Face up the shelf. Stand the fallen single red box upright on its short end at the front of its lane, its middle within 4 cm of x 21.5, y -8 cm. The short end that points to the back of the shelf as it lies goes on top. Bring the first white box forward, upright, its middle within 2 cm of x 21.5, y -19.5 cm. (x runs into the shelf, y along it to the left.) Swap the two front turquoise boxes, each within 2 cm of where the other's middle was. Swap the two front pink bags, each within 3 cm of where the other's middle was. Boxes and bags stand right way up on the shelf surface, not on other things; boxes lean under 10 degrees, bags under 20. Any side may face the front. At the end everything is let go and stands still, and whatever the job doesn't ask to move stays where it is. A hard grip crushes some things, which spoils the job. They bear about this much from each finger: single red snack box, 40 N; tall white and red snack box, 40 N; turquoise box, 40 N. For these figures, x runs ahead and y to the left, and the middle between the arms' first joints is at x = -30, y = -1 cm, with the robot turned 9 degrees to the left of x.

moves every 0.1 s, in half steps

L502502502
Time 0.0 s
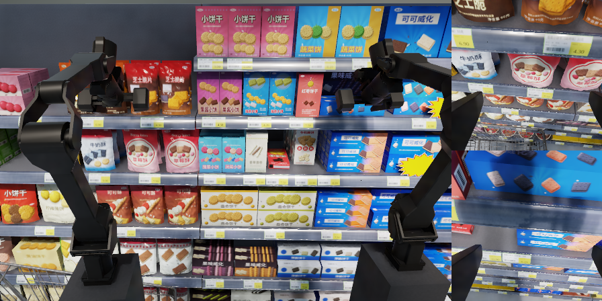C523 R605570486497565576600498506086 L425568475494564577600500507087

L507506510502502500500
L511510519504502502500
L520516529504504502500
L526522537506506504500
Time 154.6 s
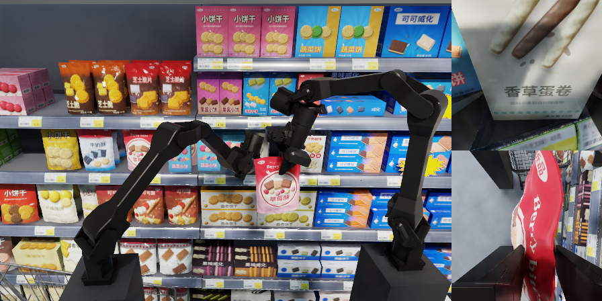C523 R539605446466594496496503600020 L533631513529544585594500467084

L500500500500500500506
hold
hold
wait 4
L497500488500502500500
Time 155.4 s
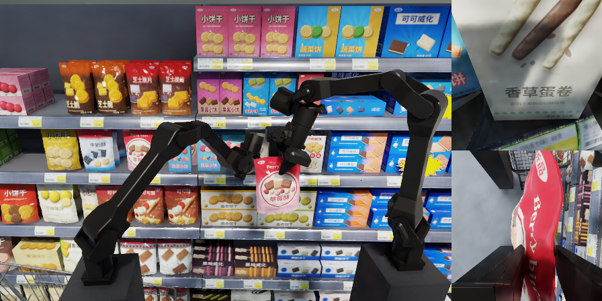C523 R539605446466594496496503600020 L532631512529544585594501467086

L495500478500504500500
L493500482
L488498495
L478498507
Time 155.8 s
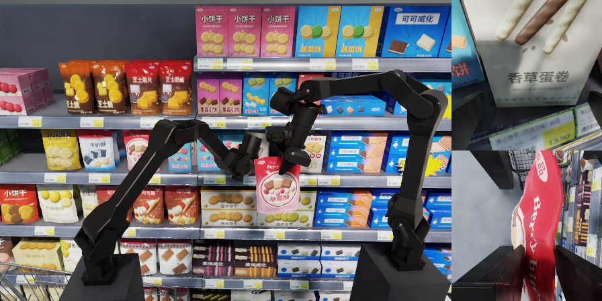C523 R539605446466594496496503600020 L530631510531544584594500466086

L480498507
L495498510
L503496514
L507494516
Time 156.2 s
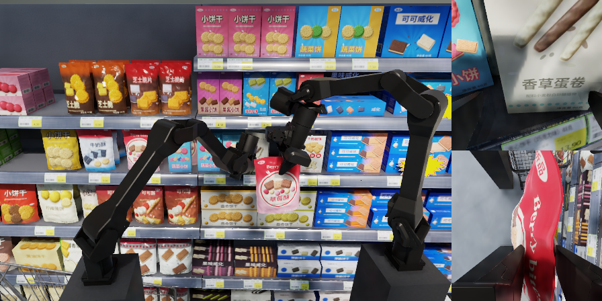C523 R539605446466594496496503600020 L529631512531544585594500466086

L505500516
L505500518
L507500514
L505498510
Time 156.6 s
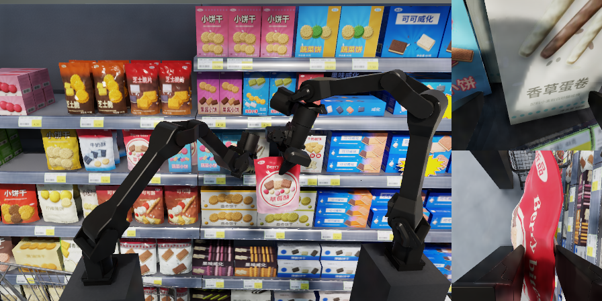C523 R539605446466594496496503600020 L530631515531544585594500466086

L502500504
L502498502
L498500498
L496496494
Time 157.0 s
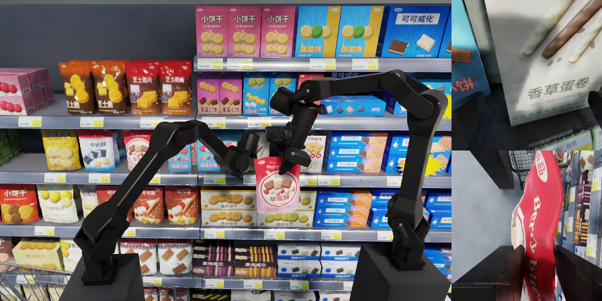C523 R539605446466594496496503600020 L530631515531544584594500466086

L495500490
L495498490
L496500492
L496498492
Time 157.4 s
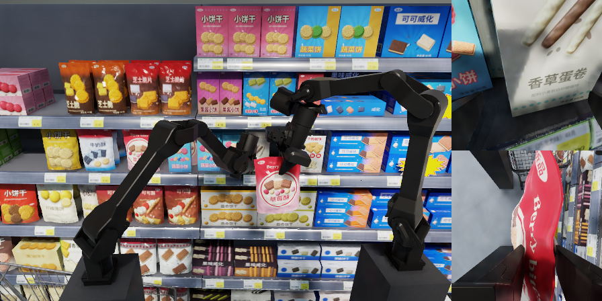C523 R539605446466594496496503600020 L529631513531544584594500465086

L496498492
L498496492
L498498492
L498496492
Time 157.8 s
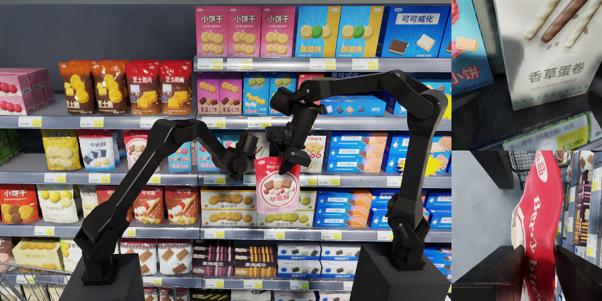C523 R539605446466594496496503600020 L529631512531544584594501465086

L494498492
L496498492
L496498494
L500498496
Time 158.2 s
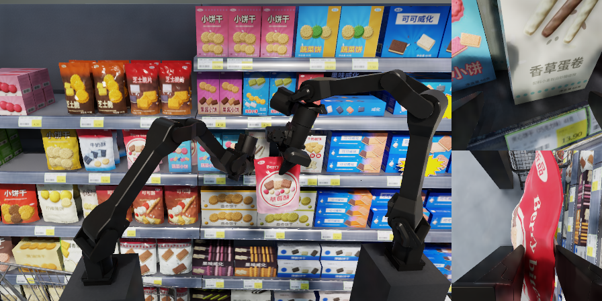C523 R539605446466594496496503600020 L528631510531544584594501465086

L500496498
L500498500
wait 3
L484498499
L452500493496496502500
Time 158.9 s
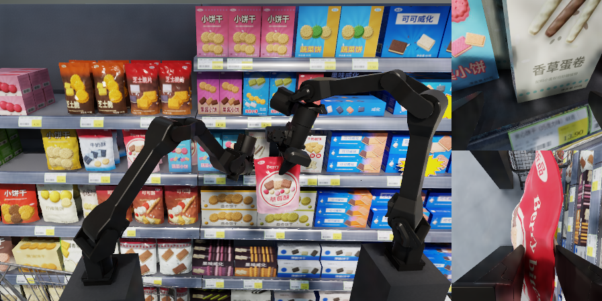C523 R539605446466594496496503600020 L527631510531544584594501466086

L409504483490488505500
L378506474486484505500
L374508465486484503500
L390510462486486503500
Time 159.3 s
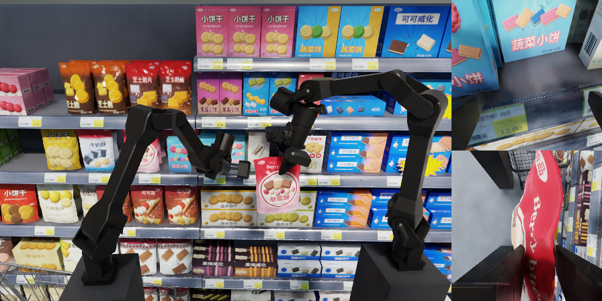C523 R539605446466594496496503600020 L503631505520552583597501476086

L430506472492490500500
L473504485
L496500496
hold
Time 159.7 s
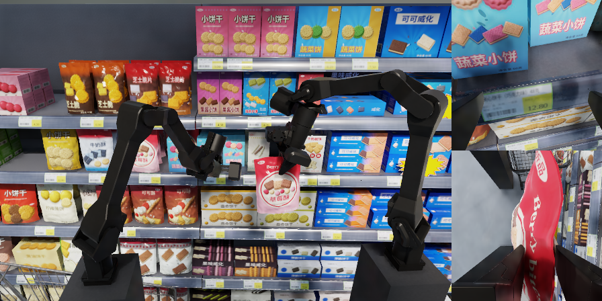C523 R539605446466594496496503600020 L497632502517554582598501479086

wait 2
L476500507496500502500
L419504520490496505500
L353508528484492505500
L321512519482490503500
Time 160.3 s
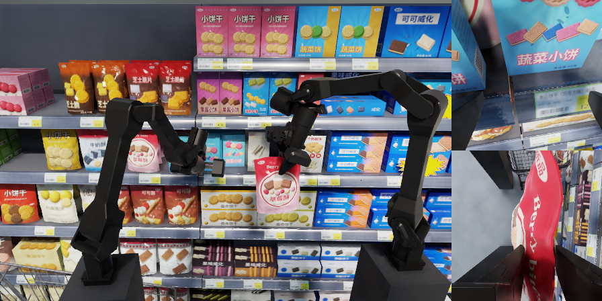C523 R539605446466594496496503600020 L477632506513560579599501483086

L336510503484492501500
L392506494488494501500
L454502494
L494500498
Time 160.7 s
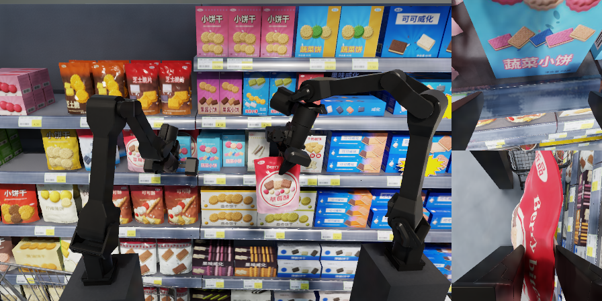C523 R539605446466594496496503600020 L458633505510566575599500487086

hold
hold
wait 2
L500500500502500498495
L500500500500500500495
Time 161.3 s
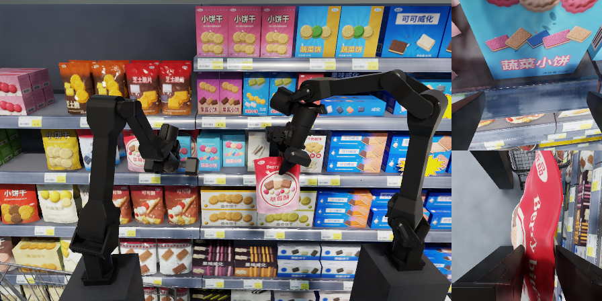C523 R539605446466594496496503600020 L459633505510565575599500487083

L500500500500500500495
hold
hold
hold
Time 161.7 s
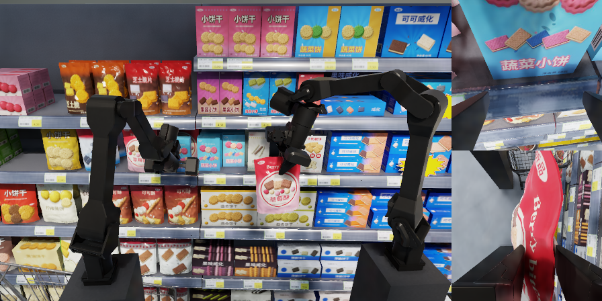C523 R539605446466594496496503600020 L459633505510565575599499487076

hold
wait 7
L500500502500500500510
L500502506500500500510
L501500510
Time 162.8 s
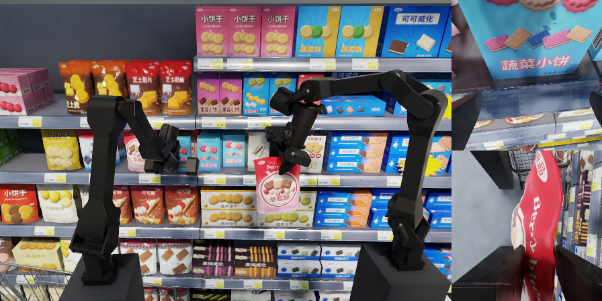C523 R539605446466594496496503600020 L459633505510565575599499487088

L503500510
L501500510
L501502510
L501500510
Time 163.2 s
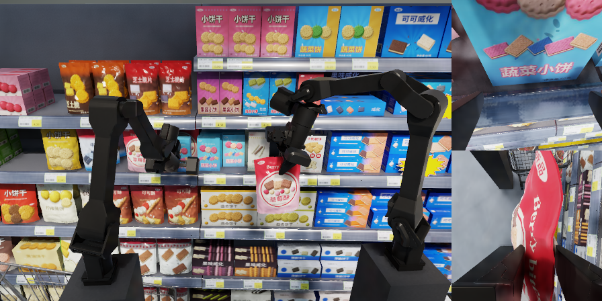C523 R539605446466594496496503600020 L459633508510565575599499487086

L502498508
L500498504
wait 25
L500498502
L498498506
